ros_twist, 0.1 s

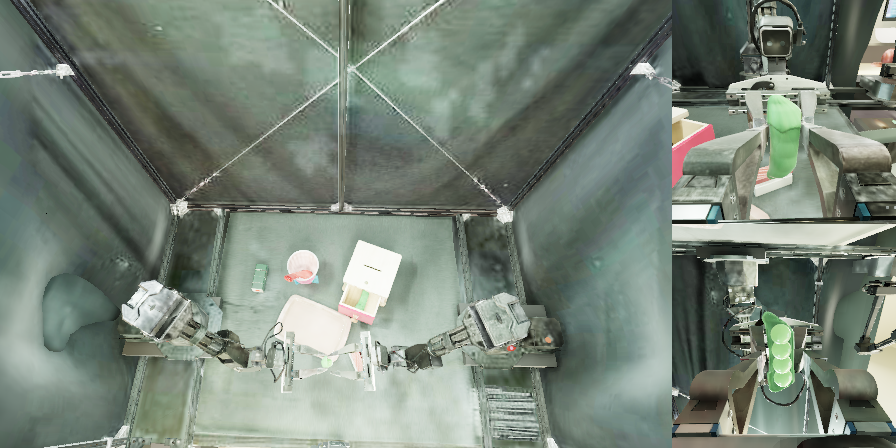R -112 13 154, -9 100 1, -100 -9 -1, 35. L -110 38 174, 0 -100 -2, -100 0 0, 25. Camera -221 -1 1237, 44 1 -90, 3 -100 0

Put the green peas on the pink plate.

right_twist: {linear: {x: 0.013, y: 0.005, z: 0.007}, angular: {x: 0.00, y: 0.00, z: 0.00}}
right_gripper: {position: 0.003}
left_twist: {linear: {x: -0.004, y: 0.000, z: 0.006}, angular: {x: 0.01, y: -0.06, z: -0.03}}
left_gripper: {position: 0.013}
